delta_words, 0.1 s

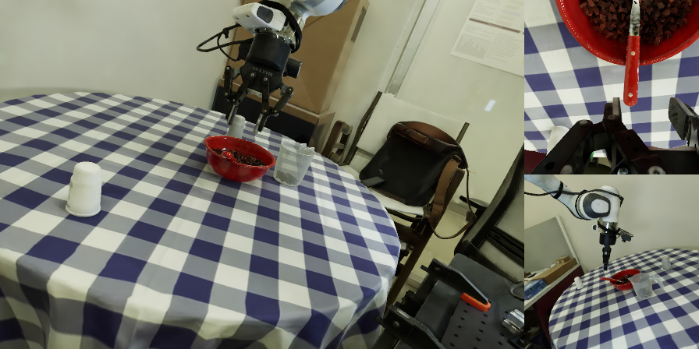R 16 172 643, -7 93 -37, 98 0 -20, 50. Camera 306, 11 37 92, 96 -29 0

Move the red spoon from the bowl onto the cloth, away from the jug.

R left 1 down 1 near 1 tipaway 0 close 1
